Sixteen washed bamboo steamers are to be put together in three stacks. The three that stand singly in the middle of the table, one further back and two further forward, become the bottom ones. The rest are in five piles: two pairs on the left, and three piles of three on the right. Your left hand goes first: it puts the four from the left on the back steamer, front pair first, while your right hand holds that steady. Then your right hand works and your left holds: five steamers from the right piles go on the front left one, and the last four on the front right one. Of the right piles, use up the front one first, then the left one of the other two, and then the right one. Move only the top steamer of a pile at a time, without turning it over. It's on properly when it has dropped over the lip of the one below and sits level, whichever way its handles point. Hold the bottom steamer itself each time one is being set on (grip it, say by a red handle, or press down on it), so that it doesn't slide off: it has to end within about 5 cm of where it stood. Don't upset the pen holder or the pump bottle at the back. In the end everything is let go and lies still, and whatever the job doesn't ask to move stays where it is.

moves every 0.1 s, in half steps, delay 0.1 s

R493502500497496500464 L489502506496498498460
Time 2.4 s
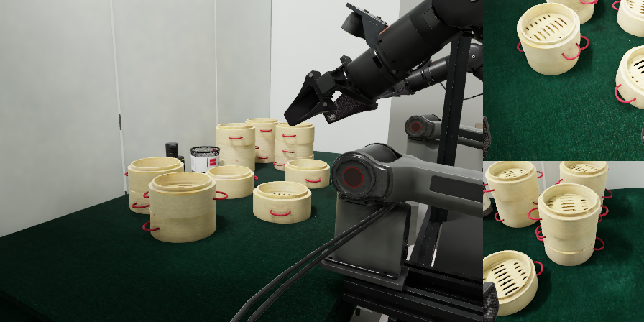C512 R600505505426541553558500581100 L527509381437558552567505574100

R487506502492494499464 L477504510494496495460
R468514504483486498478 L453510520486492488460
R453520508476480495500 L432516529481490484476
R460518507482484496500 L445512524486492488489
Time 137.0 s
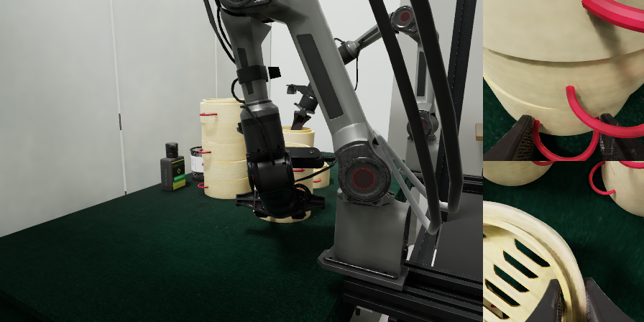C512 R546536541459591509526502597015 L523561424513556582599499485043

R491464414502482496490 L500504497
R496474435500488497490 L500504497
R498474437502488496490 L500504497
R497472430502486496490 L498504497
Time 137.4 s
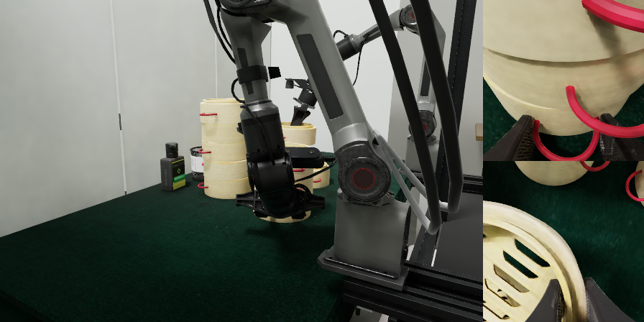C512 R544532531459591507518501598015 L523561424513556582599499485043

R495468416502482496490 L499504498
R497474440500486497490 L500504497
R496472441502486499490 L500504497
R492466436502486499490 L500504497
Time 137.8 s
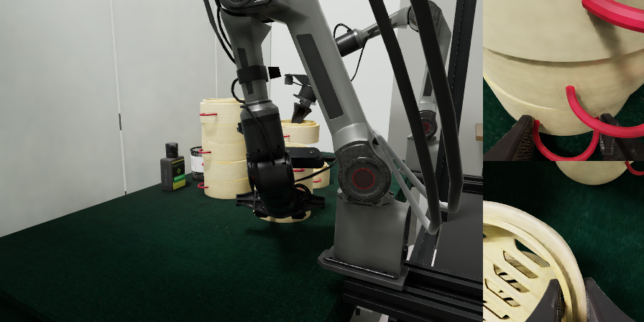C512 R543528520460592503510501600015 L523561424513556582599499485043

R488458421501482502490 L499504498
R494466442501488502490 L499504498
R494468442501488502490 L500504497
R492466433500486500490 L500504497
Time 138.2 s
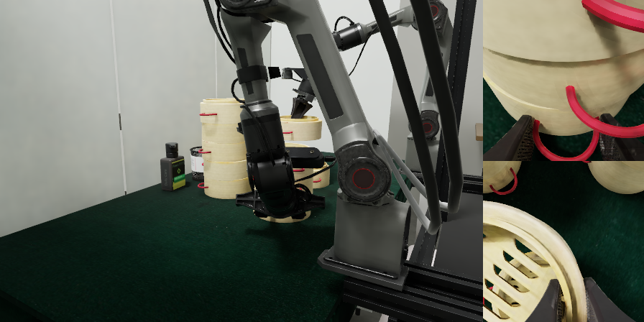C512 R541524509460592500502501600015 L523561424513556582599499485043

R490460420498484501490 L500504497
R494468442498488501490 L499504498
R494468442498490501490 L500504497
R494468435498488501490 L500504497
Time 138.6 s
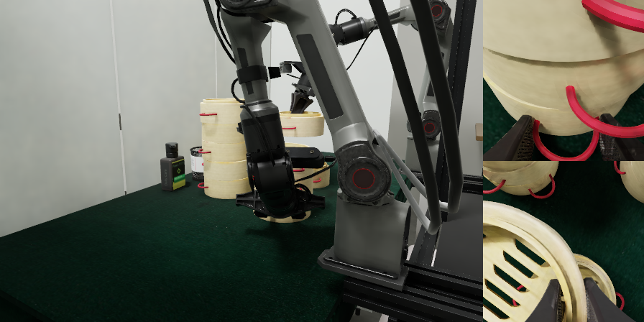C512 R538520498460592495494502600015 L523561424513556582599499485043

R490464420498486501490 L500504497
R494474442500490500490 L499504498
R494478442503490500490 L498504497
R491482434504488499490 L499504498
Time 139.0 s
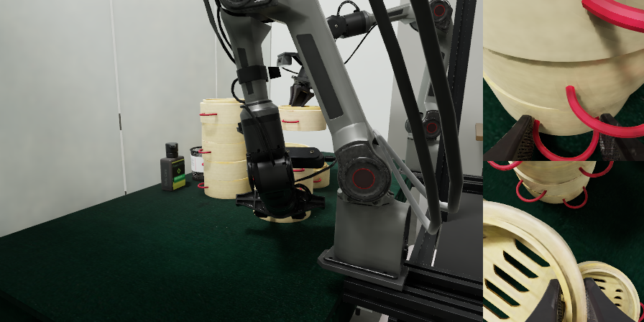C512 R537516488459591492487503599015 L523561424513556582599499485043

R488480421504486499490 L500504497
R492484443502490499490 L500504497
R492486443504490499490 L500504497
R489486436508488501490 L500504497
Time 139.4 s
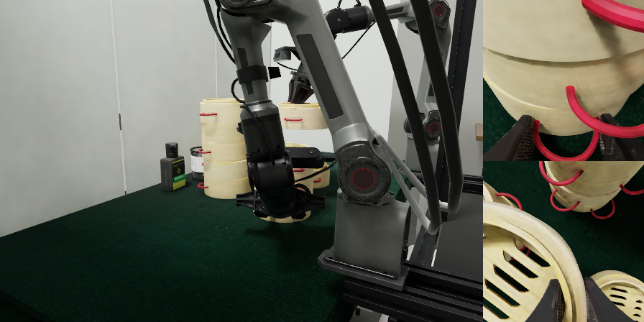C512 R534513477460591490480502598015 L523561424513556582599499485043

R486484421510486503490 L500504497
R491488444507490502490 L499504498
R490490447510492503490 L499504498
R490490447511492504490 L500504497
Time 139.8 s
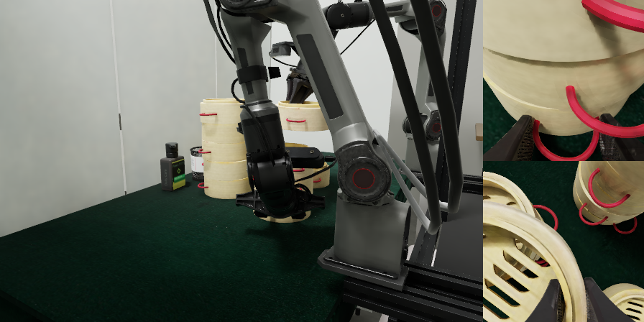C512 R532512466459591490473498596015 L523561424513556582599499485043

R490490443512492506490 L500504497
R492490449510492507490 L500504497
R496492468508496504490 L499504498
R498496477506496505490 L499504498
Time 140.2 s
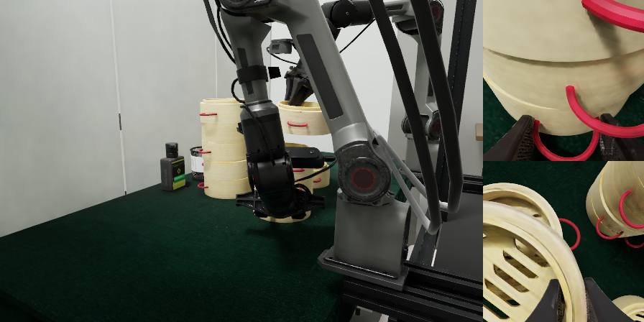C512 R530511457457590493468493594015 L523561424513556582599499485043

R497500480505498504490 L499504498
R497502480505498504490 L500504497
R496500481504498505490 L500504497
R496498481505496506490 L500504497
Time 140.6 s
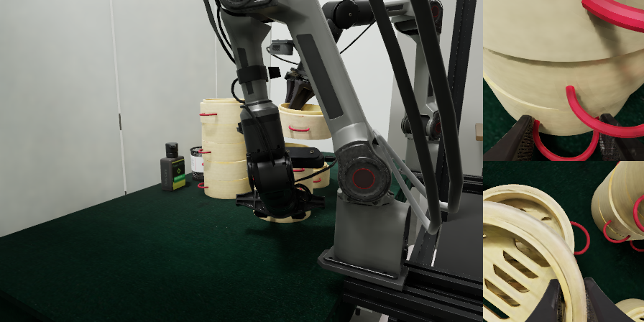C512 R530513454458590494467491594015 L523561424513556582599499485043

R494494482503498508490 L500504497
R493500488502498506490 L500504497
R494504492 L500504497
R496502495 L499504498
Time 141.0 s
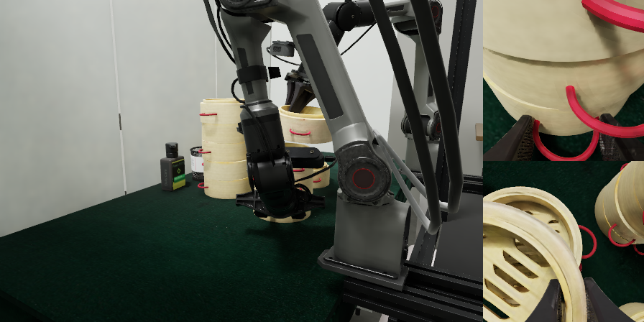C512 R529514452456590494466489593015 L523561424513556582599499485043

L499504498
L499504498
L500504497
L500504497
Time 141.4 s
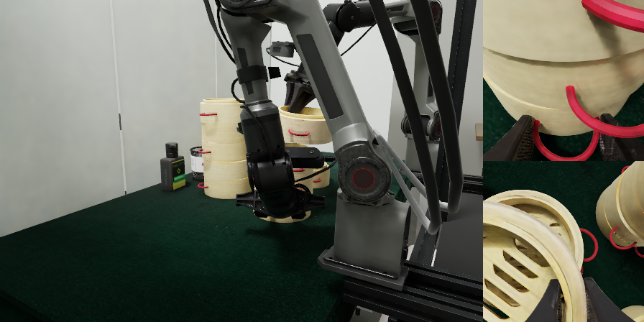C512 R529514451456590494466489593015 L523561424513556582599499485043

L500504497
L500504497
L499504498
L499504498
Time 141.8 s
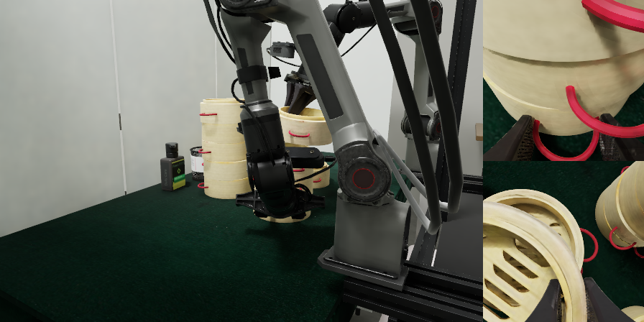C512 R529514451455589495466488593015 L523561424513556582599499485043

L499504498
L500504497
L500504497
L500504497
R495500504500500503490 L500504497
R491502504 L500504497
R479508508498500507490 L500504497
R471514512497500510490 L500504497
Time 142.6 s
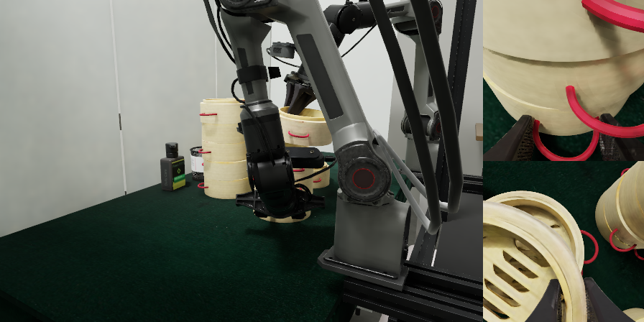C512 R529514451454589494465488593015 L523561424513556582599499485043

R468518514497500510490 L498504497
R468520514498502507490 L499504498
R473522510 L499504498
R476524505 L500504497
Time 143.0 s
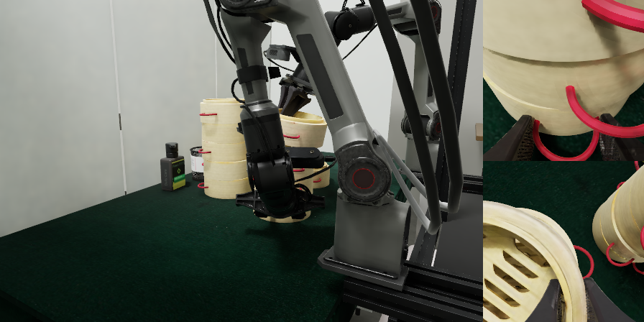C512 R525516452449586492467489594015 L523561424513556582599499485043

R480522503 L500504497
R481518502 L500504497
R480512507503500498490 L499504498
R477506510 L499504498
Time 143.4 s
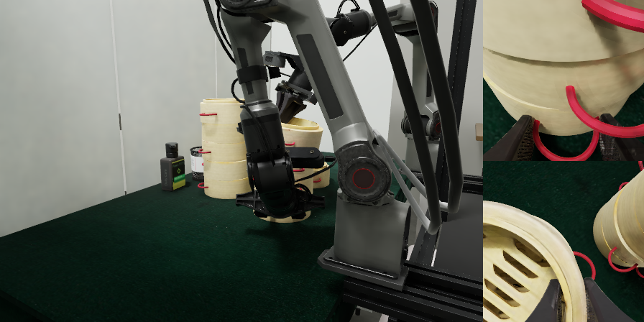C512 R523519452450586493467489594015 L523561424513556582599499485043

R478506514501500494490 L500504497
R482510516501500492490 L500504497
R488514514498500487490 L500504497
R491518514496500485490 L499504498
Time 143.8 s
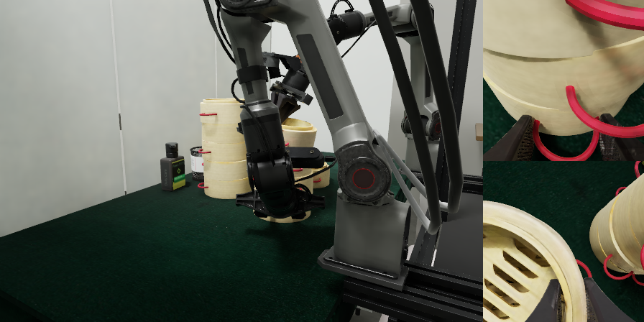C512 R519520453452587492466489593015 L523561424513556582599499485043

R492520513494502485490 L499504498
R494520512494502485490 L500504497
R497520510494500485490 L500504497
R502522506494500485490 L500504497
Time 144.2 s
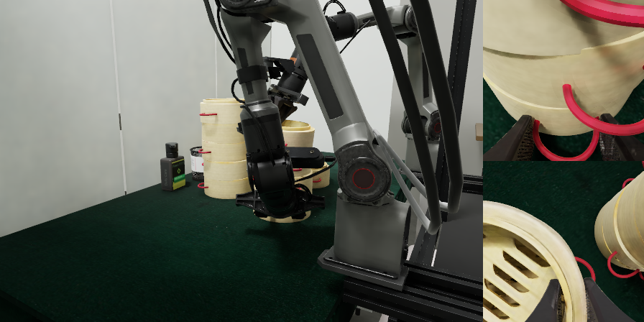C512 R519522454457590490466495594015 L523561424513556582599499485043

R506520501495500486490 L500504497
R509518496496498488490 L499504498
R508516494497498490490 L499504498
R508516494498498491490 L499504498
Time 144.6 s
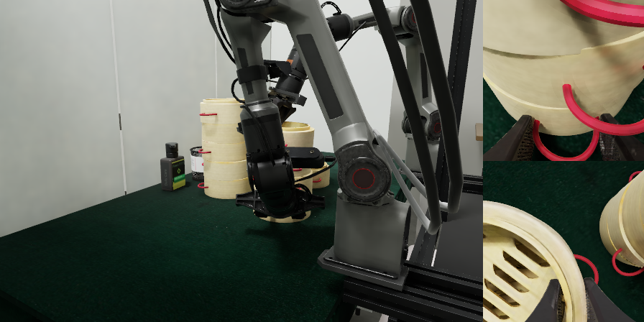C512 R519523454460591487466498594015 L523561424513556582599499485043

R508514497500498493490 L500504497
R506514498500498493490 L500504497
R506514501500498493490 L500504497
R506514501500500493490
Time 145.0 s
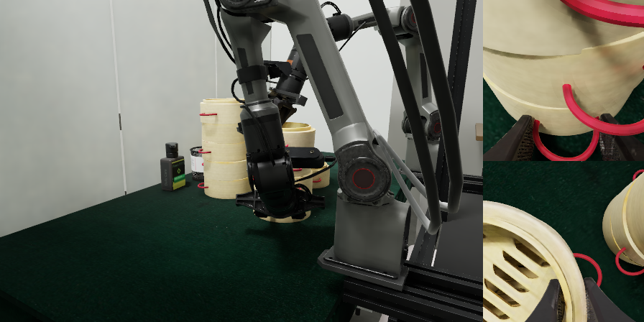C512 R519523453461591487466499594015 L523561424513556582599499485043

R506512501500500493490
R506512501500500493490
R506512501500500493490
R506512501500500493490
R506512501500500493490
R506512501501500494490
R504510499
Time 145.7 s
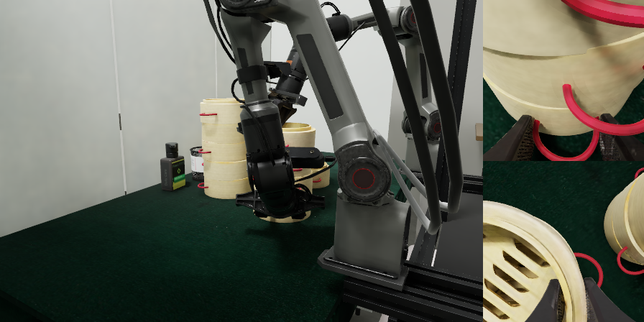C512 R519523453462591486466500594015 L523561424513556582599499485043

R504508499
R504508502
R504508502
R504508502
R504508502
R504508502
R504508499
R504508499
R504508502
R504508502
R504508502
R504508502
R504508502
R504508502
R503504500502498496529
R501500502502498496529
R498498501502500499521
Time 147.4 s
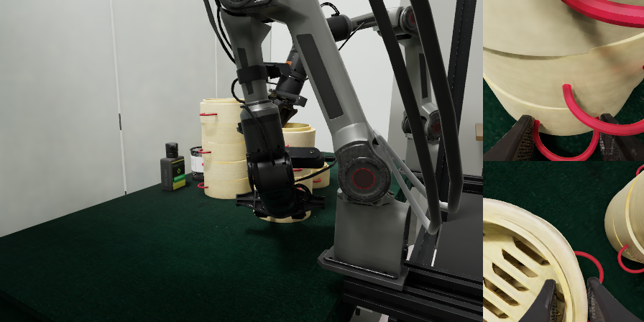C512 R520524454464592487465500594029 L523561424513556582599499485043

R494490499
R493476498
R493464498
R492434496496500508500
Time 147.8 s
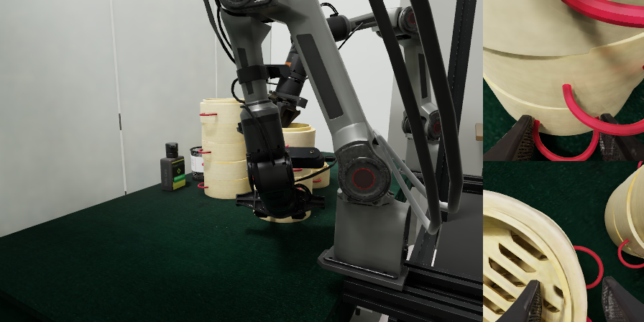C512 R520524454466593487465500594041 L523561424513556582599499485043

R490408497496500511500
R494398515496504511500
R495396534496508511500
R497422560499514508500
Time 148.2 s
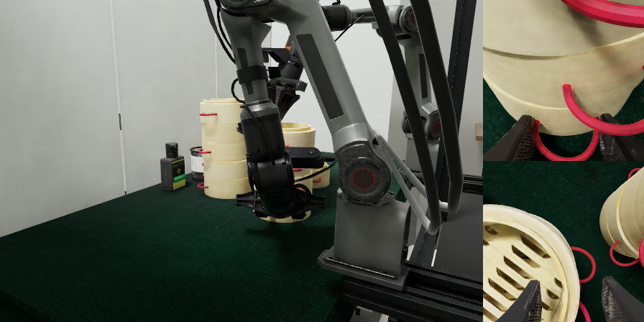C512 R520513455465593487466500594041 L523561424513556582599499485043

R497448580499518506500
R496464581499518506500
R495474584499518506500
R495480586499518506500
